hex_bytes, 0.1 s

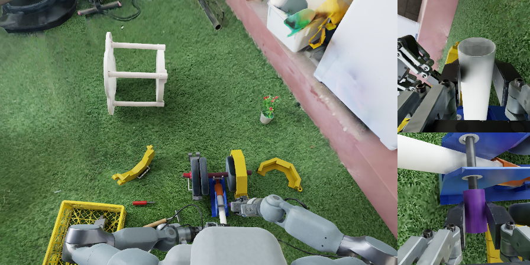R 152 1311 228, -42 88 20, -5 -25 97, 22. L 117 1294 123, 93 32 19, -21 87 -45, 28. Camera 1472, -1 90 43, 100 1 0

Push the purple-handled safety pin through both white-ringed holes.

82B7FE80F800800800FFF80080080080780280DFFF
